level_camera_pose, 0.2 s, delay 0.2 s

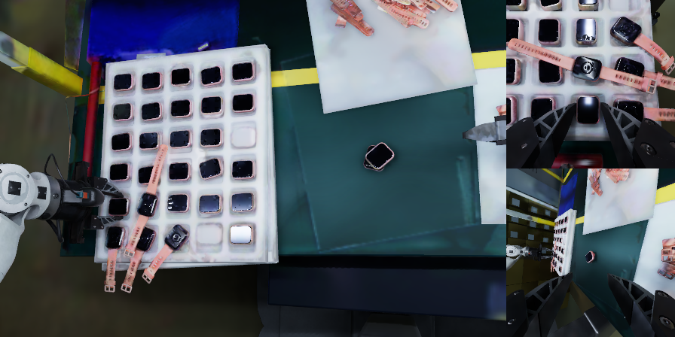R 136 762 185, -80 59 11, 60 79 15, 55. L -521 843 116, 26 96 -1, -1 0 -100, 38. Camera 893, -27 94 20, 96 27 0
R534690296420559511560579515055 L370711279526596499499500400038

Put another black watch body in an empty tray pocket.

R534690296420559511560579515054 L373703280526596500497501400040
